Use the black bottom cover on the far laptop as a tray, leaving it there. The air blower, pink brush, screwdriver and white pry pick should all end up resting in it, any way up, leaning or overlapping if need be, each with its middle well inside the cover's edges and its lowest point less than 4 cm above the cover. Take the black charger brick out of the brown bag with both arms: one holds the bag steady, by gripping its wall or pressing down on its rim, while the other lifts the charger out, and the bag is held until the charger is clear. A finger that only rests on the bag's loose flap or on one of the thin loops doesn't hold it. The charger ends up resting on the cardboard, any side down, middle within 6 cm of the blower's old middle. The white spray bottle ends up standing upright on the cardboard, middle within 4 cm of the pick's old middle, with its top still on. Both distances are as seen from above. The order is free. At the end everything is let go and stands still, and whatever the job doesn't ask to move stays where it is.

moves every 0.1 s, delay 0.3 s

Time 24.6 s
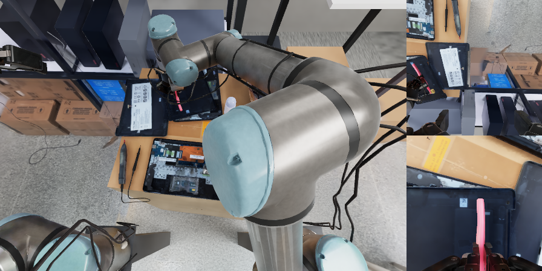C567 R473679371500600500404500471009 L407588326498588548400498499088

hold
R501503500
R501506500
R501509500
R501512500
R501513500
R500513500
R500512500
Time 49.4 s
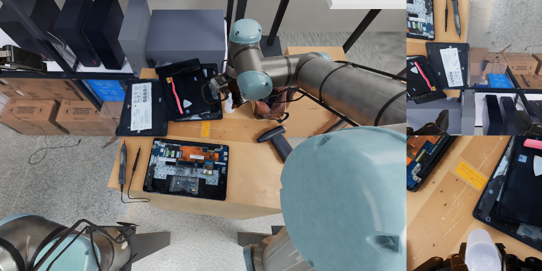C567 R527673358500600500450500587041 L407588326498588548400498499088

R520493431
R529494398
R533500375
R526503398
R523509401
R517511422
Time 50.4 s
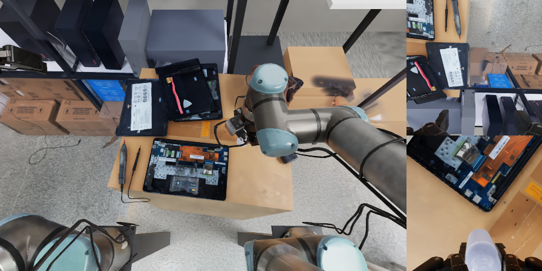C567 R537673317500600500450500587041 L407588326498588548400498499088

R501501496
R501501498
hold
hold
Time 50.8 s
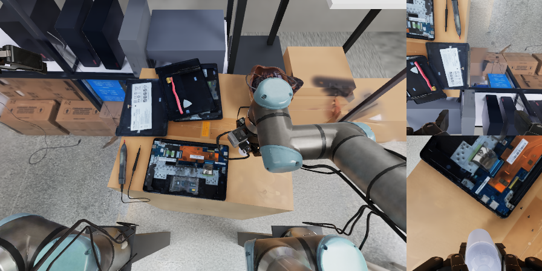C567 R538673313500600500450500587041 L407588326498588548400498499088

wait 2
R499503501
R499506501
R499510501
R499512500
R500513500
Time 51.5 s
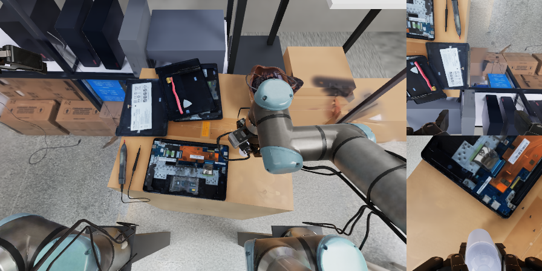C567 R538674313500600500450500587041 L407588326498588548400498499088

R500513499
R500512499
R500510499
R500507500500500500516
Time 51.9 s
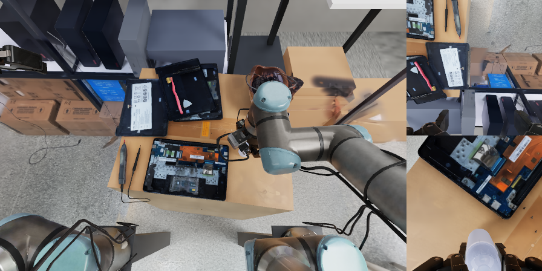C567 R538677313500600500450500587041 L407588326498588548400498499088

R500505500500500500516
R500503500500500500516
R500502500500500500516
R500499500500500500514
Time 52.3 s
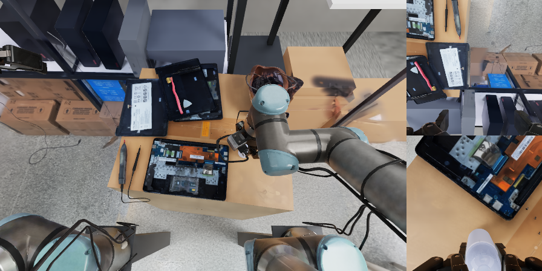C567 R538679313500600500450500587041 L407588326498588548400498499088

R500496499
R500490499
R500485499
R499481500
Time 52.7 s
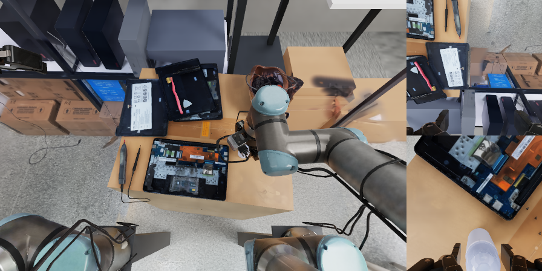C567 R538679313500600500450500587057 L407588326498588548400498499088

R499479501
R499478501
R500477501
R500477500
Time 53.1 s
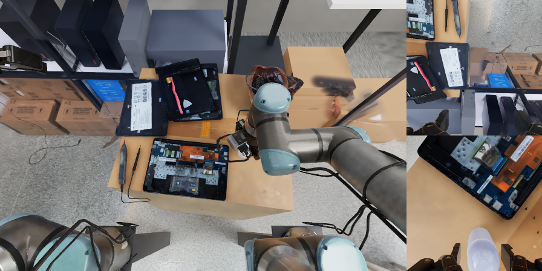C567 R538676313500600500450500587057 L407588326498588548400498499088

R500477500
R500477500500500500512
R500477500500500500512
R500477500500500500512
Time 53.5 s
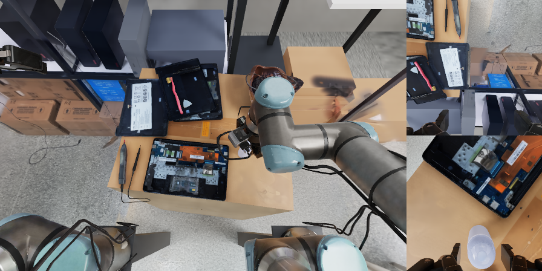C567 R538671313500600500450500587057 L407588326498588548400498499088

R500477501500500500512
R504478501
R507479502
R511481503
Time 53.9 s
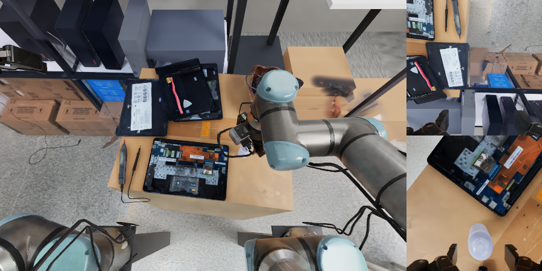C567 R538665313500600500450500587070 L407588326498588548400498499088

R513483504
R511487503
R508491502
R505494501
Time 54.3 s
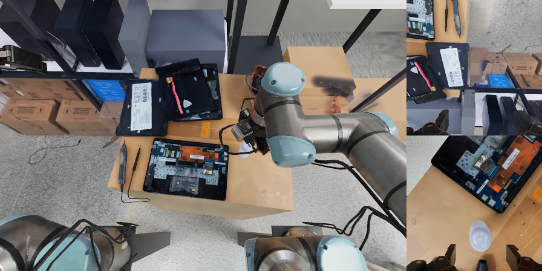C567 R540661314500600500450500587070 L407588326498588548400498499088

R502497501
R501498501
hold
hold
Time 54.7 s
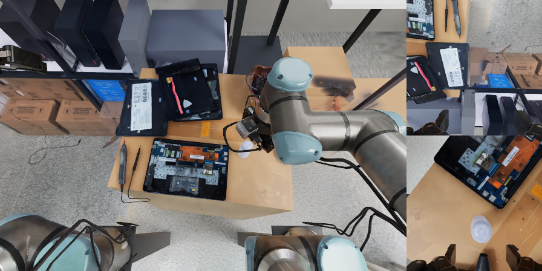C567 R542659314500600500450500587070 L407588326498588548400498499088

R501501501500498500500
R504503502500495500500
R506505503500491500500
R510508505500486500500
R513511506500482500500
R515513507500478500500
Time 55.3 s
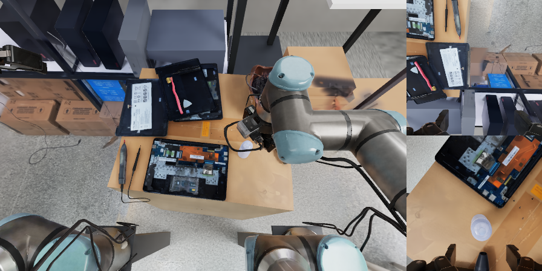C567 R543659315500600500448500586070 L407588326498588548400498499088

R518514508500475500500
R520516508500472500500
R522517509499470500500
R524518509499468500500
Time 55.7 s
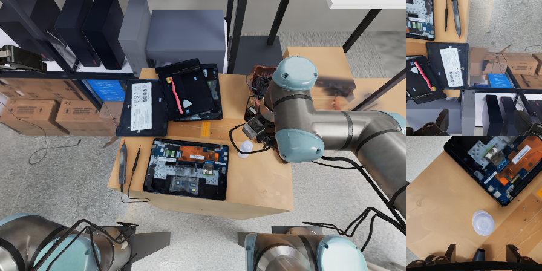C567 R546661316500600500436500576070 L407588326498588548400498499088

R526519509499466500500
R527520508500465500500
R528520507500463500500
R529521507500463500500
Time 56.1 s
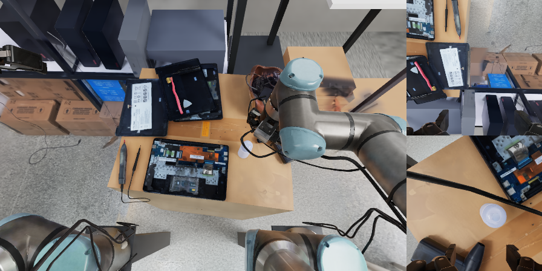C567 R551665319500600500418500558070 L407588326498588548400498499088

R529521506500463500500
R529520505500463500500
R528520504500464500500
R527519503500465500500
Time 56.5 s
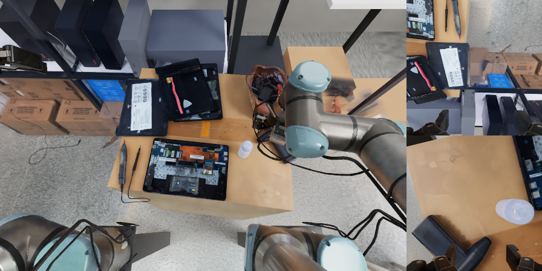C567 R559670321500600500404500526070 L407588326498588548400498499088

R526518502499466500500
R524517502499468500500
R522516501499470500500
R520515500500473500500
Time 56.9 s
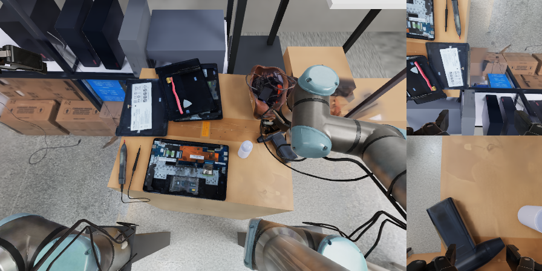C567 R565673322500600500400500500070 L407588326498588548400498499088

R518513500500476500500
R515511499500480500500
R512509499500484500500
R508507499500489500500
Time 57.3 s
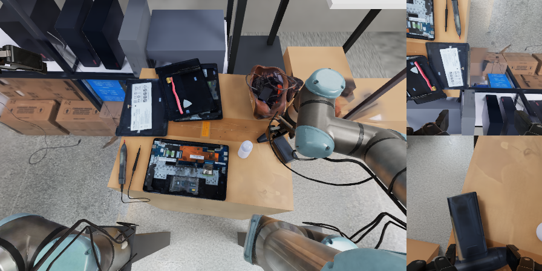C567 R571677322500600500403500476070 L407588326498588548400498499088

R505505499500493500500
R502504499500496500500
R501503499
R500502499
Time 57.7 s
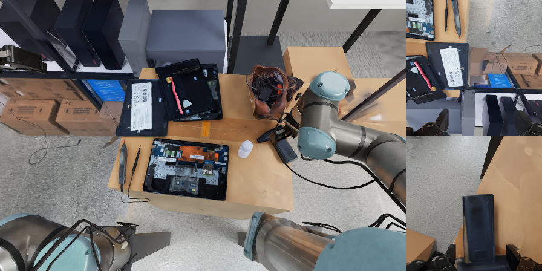C567 R573678322500600500407500464070 L407588326498588548400498499088

R500502499
R499502499
hold
hold
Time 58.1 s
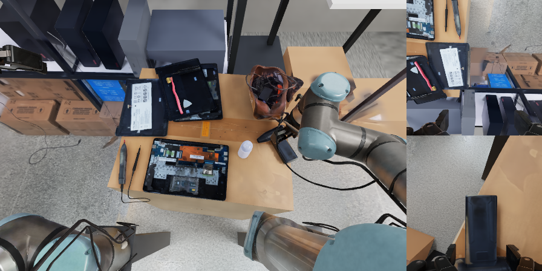C567 R574679322500600500407500462070 L407588326498588548400498499088

hold
hold
hold
hold
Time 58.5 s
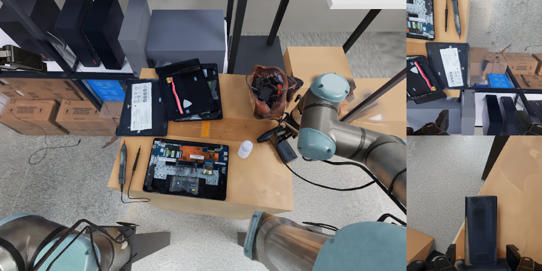C567 R573679322500600500407500462070 L407588326498588548400498499088

R499504503
R498508505
R498513505
R498516504
R499519502
R499521501
R500520500
R500518500
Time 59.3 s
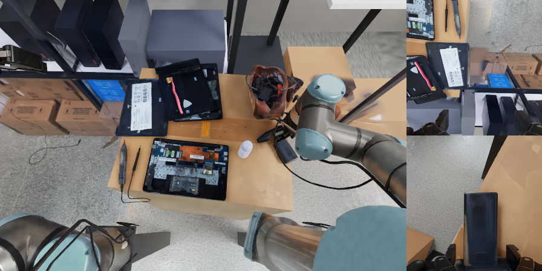C567 R573682323500600500407500462070 L407588326498588548400498499088

R500514500
R500510500
R500506500500499500462
R500503500500499500462
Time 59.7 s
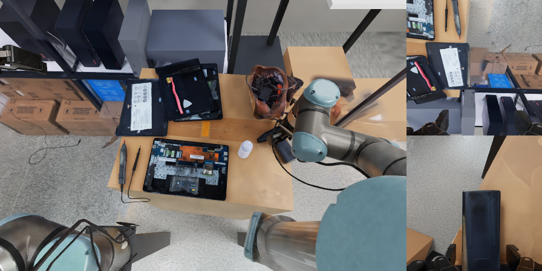C567 R573687323500600500407500462070 L407588326498588548400498499088

R500502500500499500462
hold
R500500500500500500474
R500500500499500500480
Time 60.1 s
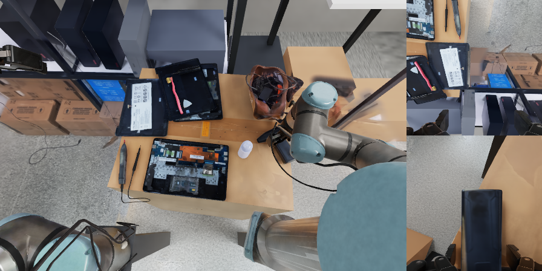C567 R573688323500600500407500462057 L407588326498588548400498499088

R500498500499500500480
R500496500499500500480
R500490500
R501484500
R501479501
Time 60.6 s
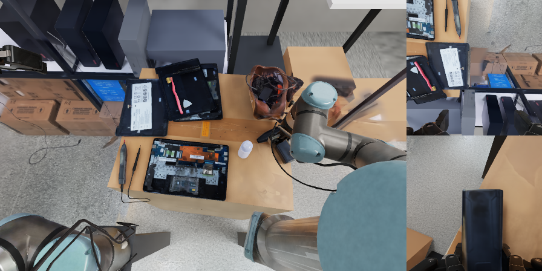C567 R573688323500600500408500462051 L407588326498588548400498499088

R501476501
R501475501
R501474501
R501474501
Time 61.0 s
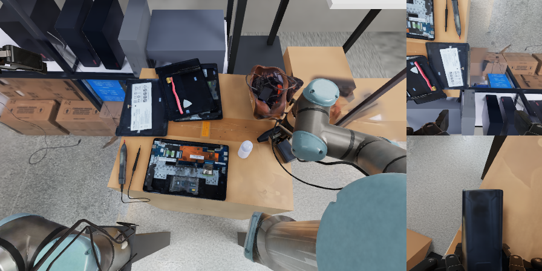C567 R573685323500600499408500462051 L407588326498588548400498499088

R501474500
R501474500
R501474500
R501474501
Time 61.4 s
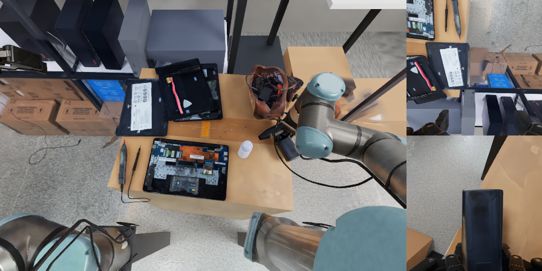C567 R573679323500600499408500462051 L407588326498588548400498499088

R501474501
R501474501
R501474501
R501474500
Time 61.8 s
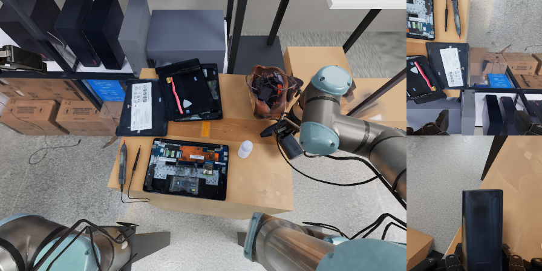C567 R573674323500600499408500462051 L407588326498588548400498499088

R501474500
R501479500
R501485500
R501491500
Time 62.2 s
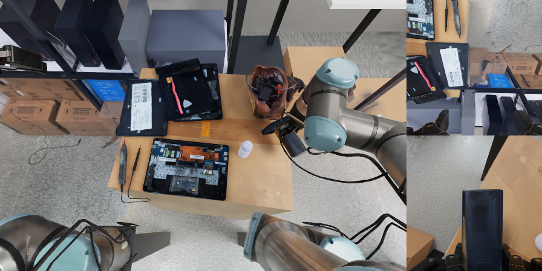C567 R573668323500600499408500462051 L407588326498588548400498499088

R501494501
R501496501
R501497501
hold
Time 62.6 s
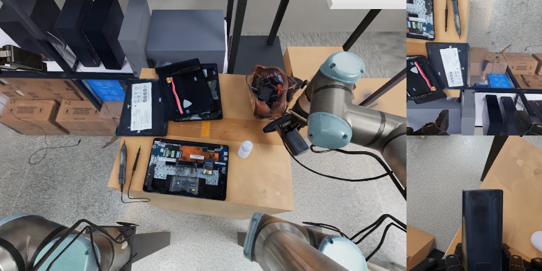C567 R573665323500600499408500462051 L407588326498588548400498499088

hold
hold
hold
hold
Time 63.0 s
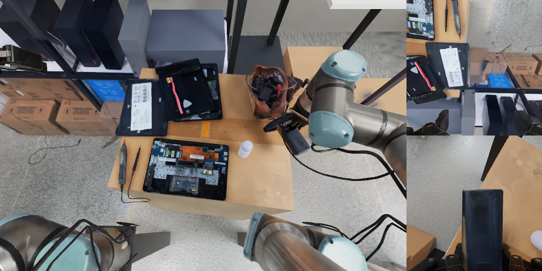C567 R573664323500600500408500462051 L407588326498588548400498499088

R493498503
R475489512500501500490
R451477522500503500490
R429467528500504500490
R417463528500504500490
R424467523500503500490
R444476515
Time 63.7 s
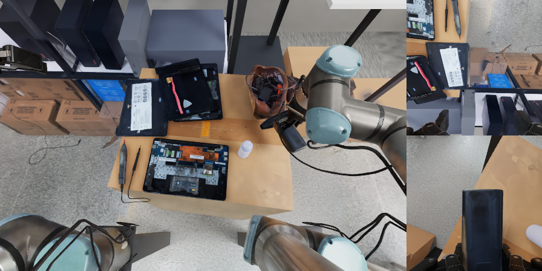C567 R566660327500600500407500463051 L407588326498588548400498499088

R464486508
R480493504
R490497501
R495499500
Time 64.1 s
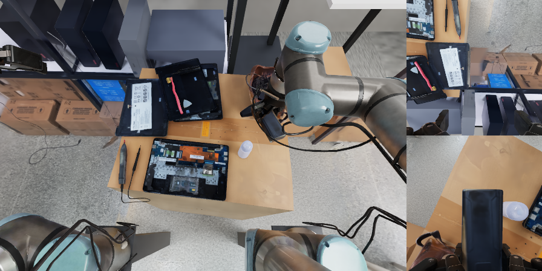C567 R550653332500600500406500465051 L407588326498588548400498499088

R498500500
hold
hold
hold
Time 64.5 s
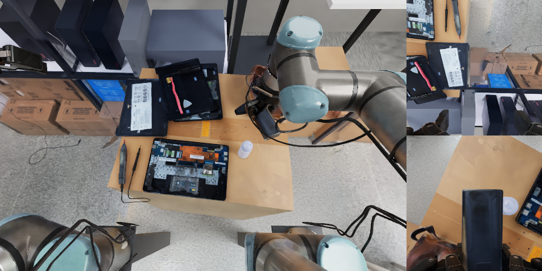C567 R547652333500600500406500466051 L407588326498588548400498499088

R498500505
R492499519500501501490
R481498539500502501490
R467500563500504500490
R450505585500505500490
R433514601500506500490
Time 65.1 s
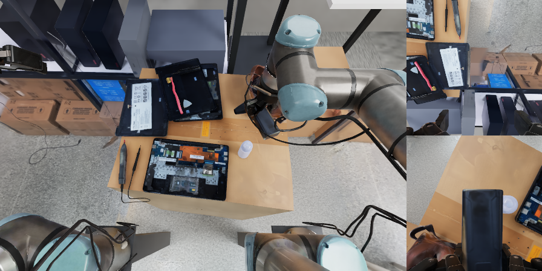C567 R546652335500600500406500466051 L407588326498588548400498499088

R443514582501505500490
R431525587501505500490
R420536588501505500490
R434532569500504500490
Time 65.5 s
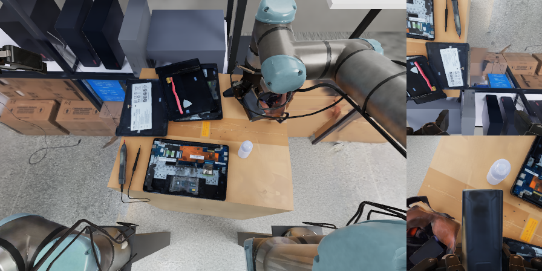C567 R534653355500600499405500470051 L407588326498588548400498499088

R423542570500504500490
R417550565500505500490
R413556561500505500490
R417556552500504500490
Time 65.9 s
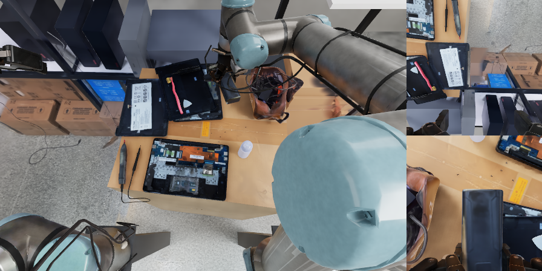C567 R517660374500600500404500474051 L407588326498588548400498499088

R433546538500503500490
R455532524
R473519514
R486510507
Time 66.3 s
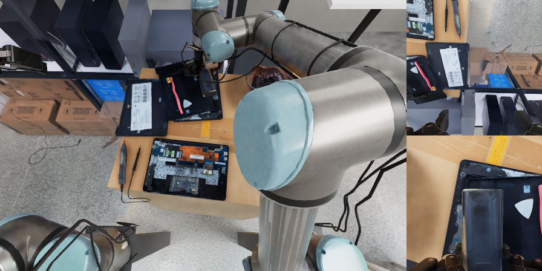C567 R496674389500600500403500477051 L407588326498588548400498499088

R494505504
R497502502
hold
hold
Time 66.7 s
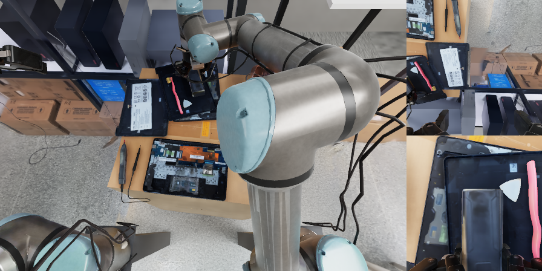C567 R491678391500600500402500478051 L407588326498588548400498499088

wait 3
R501503500
R501507500
R501510500
R501513499
R501513499
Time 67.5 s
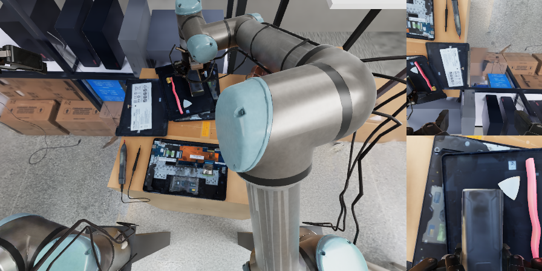C567 R491678392500600500402500478051 L407588326498588548400498499088

R501514499
R501512499
R501510499
R501507500500501500516
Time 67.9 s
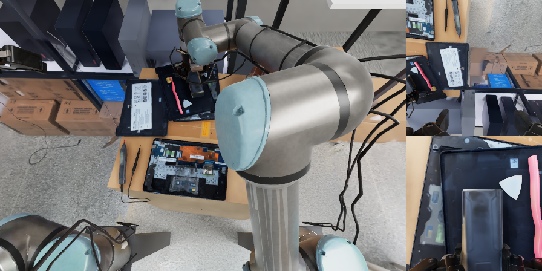C567 R491681392500600500402500478051 L407588326498588548400498499088

R501505500500501500516
R501503500500501500516
R501502499500500500516
R501499499500500500514
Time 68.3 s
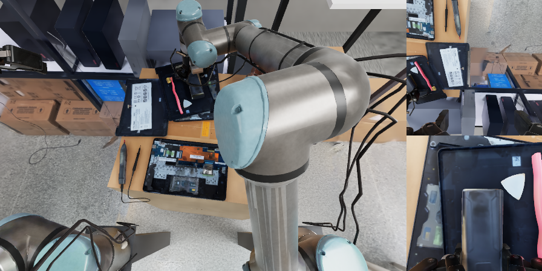C567 R491683392500600500402500478051 L407588326498588548400498499088

R501497499
R501490499
R500484500
R500478500
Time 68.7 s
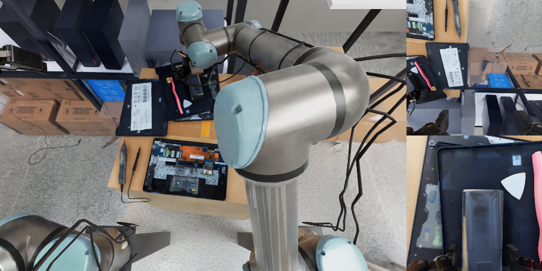C567 R491683392500600500402500479067 L407588326498588548400498499088

R500474501
R500473501
R500473500
R500472500
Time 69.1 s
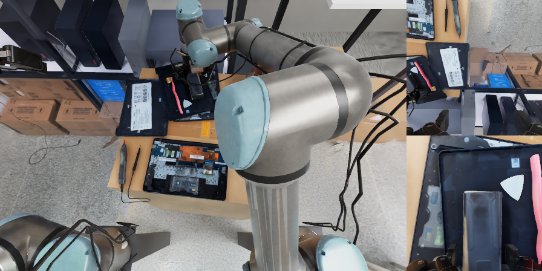C567 R491680392500600500402500479067 L407588326498588548400498499088

R500472500
R500472501
R500472501
R500472501
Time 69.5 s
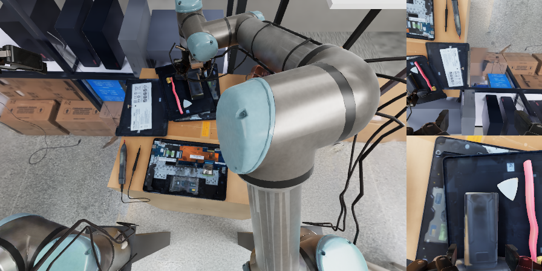C567 R491675392500600500402500479067 L407588326498588548400498499088

R500472500
R500472500
R500472500
R500472500
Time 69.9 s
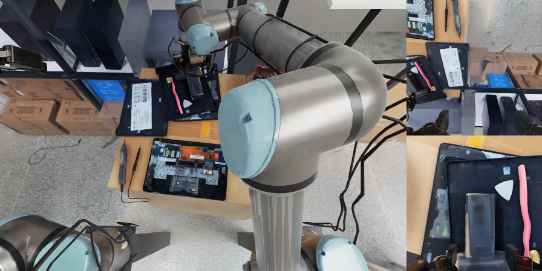C567 R491669392500600500402500479067 L407588326498588548400498499088

R500472500
R500478500500500500487
R500483500500500500487
R500489500500500500487
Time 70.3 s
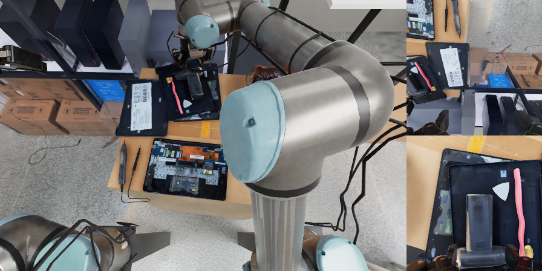C567 R491663392500600500402500479067 L407588326498588548400498499088

R500493500
R500495500
R500496500
R500496500
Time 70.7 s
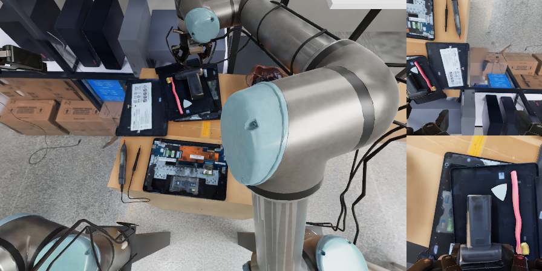C567 R491660392500600499402500479054 L407588326498588548400498499088

R500497500
hold
hold
hold
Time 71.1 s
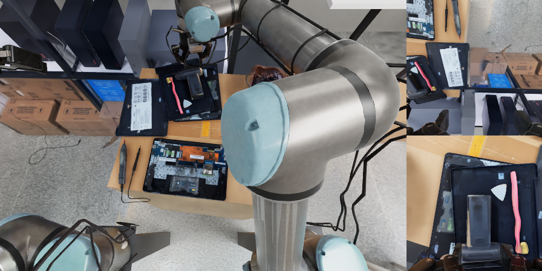C567 R491659392500600500402500479054 L407588326498588548400498499088

R519499499498504500500
R566495494494516500500
R626490481488532501500
R617492481489530501500
R652488462485542502500
